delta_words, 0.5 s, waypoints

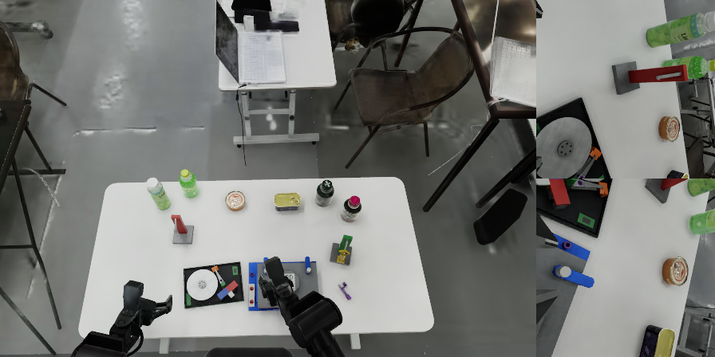R 1 1290 367, -26 74 62, 92 0 38, 38. L -356 1281 322, 18 65 74, 97 0 -24, 105. Camera 1437, 0 87 49, 100 0 0

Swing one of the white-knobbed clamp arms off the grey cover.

R left 11 down 5 near 1 tipnear 2 ccw 1 tipright 1 close 1 L left 5 down 2 near 1 tipnear 2 cw 1
